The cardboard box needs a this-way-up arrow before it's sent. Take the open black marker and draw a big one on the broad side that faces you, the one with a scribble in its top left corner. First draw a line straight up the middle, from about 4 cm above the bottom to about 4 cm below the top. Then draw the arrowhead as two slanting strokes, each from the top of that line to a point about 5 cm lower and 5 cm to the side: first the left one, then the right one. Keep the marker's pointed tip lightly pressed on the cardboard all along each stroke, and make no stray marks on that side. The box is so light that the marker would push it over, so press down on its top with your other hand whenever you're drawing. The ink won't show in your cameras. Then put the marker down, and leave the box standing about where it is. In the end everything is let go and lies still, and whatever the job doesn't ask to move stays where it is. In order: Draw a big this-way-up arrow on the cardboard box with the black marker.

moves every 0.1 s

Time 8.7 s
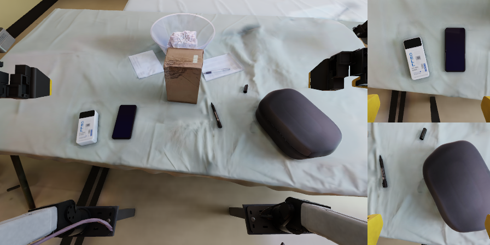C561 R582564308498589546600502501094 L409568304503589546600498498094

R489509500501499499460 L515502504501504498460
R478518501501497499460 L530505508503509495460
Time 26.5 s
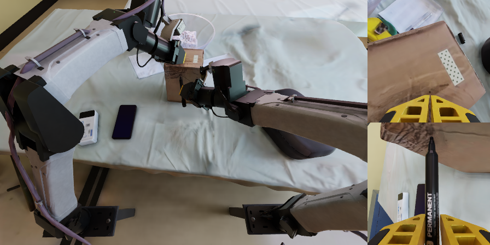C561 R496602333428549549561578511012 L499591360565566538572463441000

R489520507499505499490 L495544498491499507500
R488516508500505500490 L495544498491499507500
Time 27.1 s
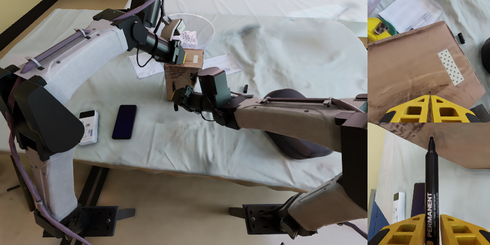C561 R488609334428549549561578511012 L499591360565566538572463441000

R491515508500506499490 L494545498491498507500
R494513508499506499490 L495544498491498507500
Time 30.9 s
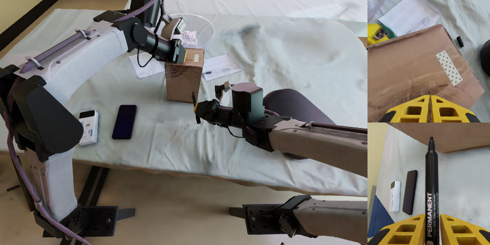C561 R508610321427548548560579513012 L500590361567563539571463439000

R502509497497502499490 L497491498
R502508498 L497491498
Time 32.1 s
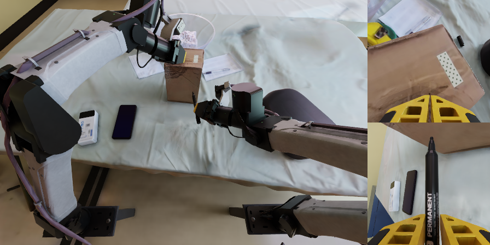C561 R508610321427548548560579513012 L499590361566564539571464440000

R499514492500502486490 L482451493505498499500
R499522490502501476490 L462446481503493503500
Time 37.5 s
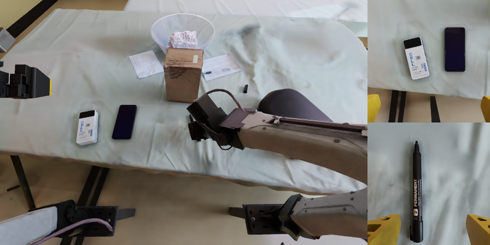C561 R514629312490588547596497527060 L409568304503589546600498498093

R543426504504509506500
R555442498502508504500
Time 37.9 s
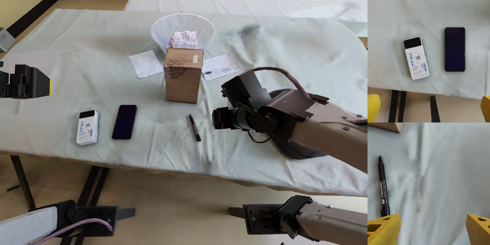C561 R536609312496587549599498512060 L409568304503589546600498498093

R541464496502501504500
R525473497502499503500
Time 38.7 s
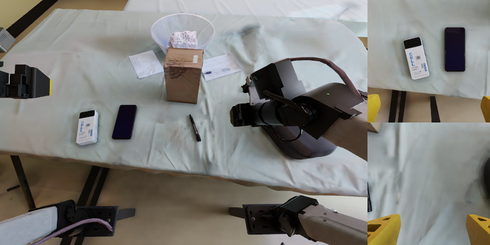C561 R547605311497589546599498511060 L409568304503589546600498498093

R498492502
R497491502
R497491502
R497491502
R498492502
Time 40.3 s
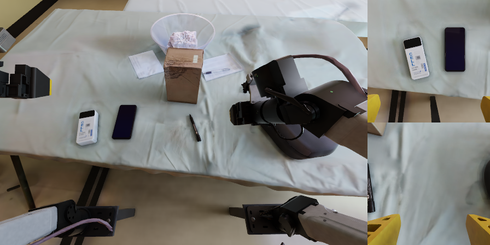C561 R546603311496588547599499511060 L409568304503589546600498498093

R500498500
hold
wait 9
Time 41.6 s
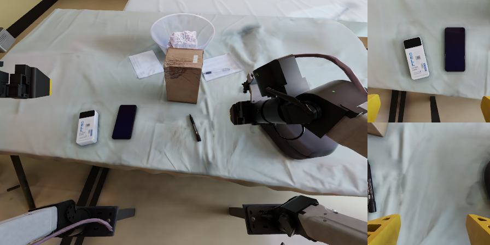C561 R546602311495588547599499511060 L409568304503589546600498498093

done
